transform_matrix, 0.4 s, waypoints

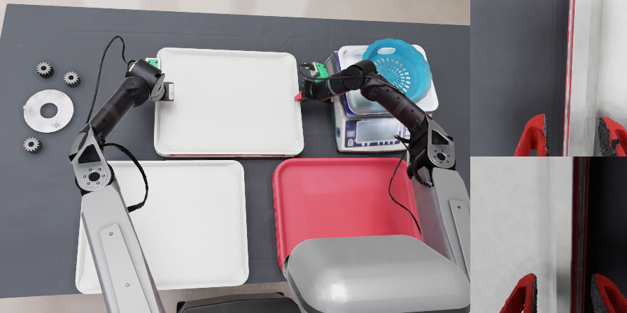R 621 -152 68, 15 33 -93, -4 -94 -34, 24. L 635 290 68, 27 -1 -96, -3 -100 0, 24. Camera 183 206 1010, 27 -14 -95, -7 -99 13
right matrix: 0.988 -0.041 0.149 0.621 -0.088 -0.941 0.327 -0.152 0.127 -0.336 -0.933 0.068; gripper: 0.024
left matrix: 0.963 -0.030 0.269 0.635 -0.029 -1.000 -0.007 0.290 0.269 -0.001 -0.963 0.068; gripper: 0.024

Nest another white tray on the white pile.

right matrix: 0.987 -0.032 0.155 0.620 -0.080 -0.944 0.320 -0.150 0.136 -0.329 -0.935 0.063; gripper: 0.025
left matrix: 0.963 -0.032 0.269 0.636 -0.031 -0.999 -0.009 0.289 0.269 0.000 -0.963 0.063; gripper: 0.025
